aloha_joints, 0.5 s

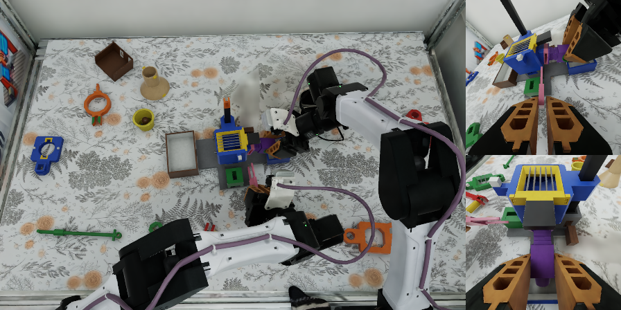R joints 13 126 89 -46 -49 -81, 395 -88 51, -9 76 -65, 99 11 0, 28. L joints -72 133 97 -58 -63 -69, 274 -49 69, 83 31 -47, 14 -92 -37, 6. Camera 5 -2 845, 42 0 -91, -1 -100 -1
[-1.261, 2.315, 1.700, -1.011, -1.099, -1.206, 0.07, 0.218, 2.206, 1.559, -0.795, -0.860, -1.417, 0.30]

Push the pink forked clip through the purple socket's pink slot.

[-1.261, 2.315, 1.700, -1.011, -1.099, -1.206, 0.00, 0.221, 2.193, 1.547, -0.787, -0.875, -1.411, 0.18]
